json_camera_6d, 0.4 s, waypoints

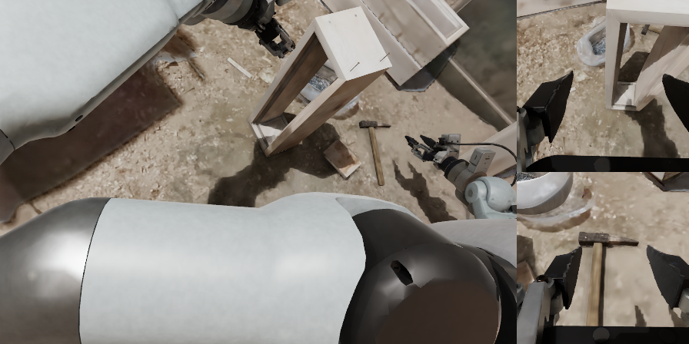R 497 -110 1066, -28 -57 77, 95 -6 30, 56. L 45 -260 614, 42 -14 90, 47 88 -9, 74. Camera 991, 28 -27 -92
{"right": {"position": [0.497, -0.110, 1.066], "rotation": [0.131, -0.817, -0.561, 0.951, -0.057, 0.304], "gripper": 0.056}, "left": {"position": [0.045, -0.260, 0.614], "rotation": [0.773, -0.462, -0.434, 0.473, 0.876, -0.090], "gripper": 0.074}}

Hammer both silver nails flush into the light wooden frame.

{"right": {"position": [0.446, -0.134, 1.154], "rotation": [0.117, -0.867, -0.484, 0.952, -0.041, 0.304], "gripper": 0.046}, "left": {"position": [0.074, -0.272, 0.639], "rotation": [0.822, -0.435, -0.368, 0.414, 0.900, -0.137], "gripper": 0.072}}
